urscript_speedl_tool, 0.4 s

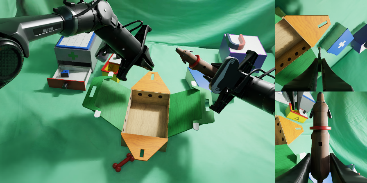R 206 384 480, -44 31 84, 50 -70 51, 30. L 43 413 542, 61 77 21, 41 -52 75, 5. Camera 575, 2 69 72, 100 -4 0

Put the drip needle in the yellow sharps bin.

speedl(in_tool([0.000, 0.000, 0.000, 0.00, 0.00, 0.00]), a=5) # right
rq_move(255) # right
speedl(in_tool([0.235, 0.044, 0.027, 0.00, 0.40, -0.34]), a=5) # left
rq_move(255) # left
